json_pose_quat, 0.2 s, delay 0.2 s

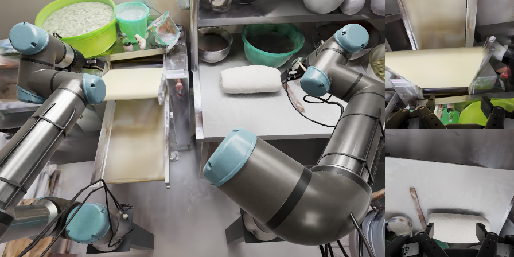R 467 -453 318, 40 2 -91, -6 100 0, 76. L 533 340 368, 56 -4 -83, 6 100 -1, 79. Camera -115 -24 943, 52 -2 -85, -6 -100 -1
{"right": {"position": [0.467, -0.453, 0.318], "rotation": [0.206, -0.031, 0.978, 0.006], "gripper": 0.076}, "left": {"position": [0.533, 0.340, 0.368], "rotation": [0.291, 0.026, 0.956, -0.016], "gripper": 0.079}}

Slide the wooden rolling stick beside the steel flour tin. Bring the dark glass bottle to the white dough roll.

{"right": {"position": [0.557, -0.539, 0.202], "rotation": [0.158, -0.063, 0.985, 0.007], "gripper": 0.064}, "left": {"position": [0.687, 0.325, 0.306], "rotation": [0.340, 0.049, 0.939, -0.024], "gripper": 0.073}}
